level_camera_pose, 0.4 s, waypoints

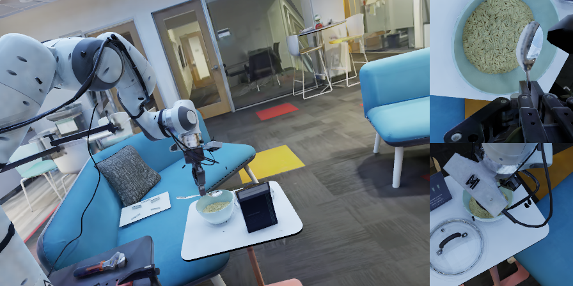R -184 470 861, -3 93 -37, 35 -33 -87, 5. Camera 601, -9 32 94, 96 28 0
R454618465497593463535467413005

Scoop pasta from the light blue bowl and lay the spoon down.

R452616464495593464534468412000
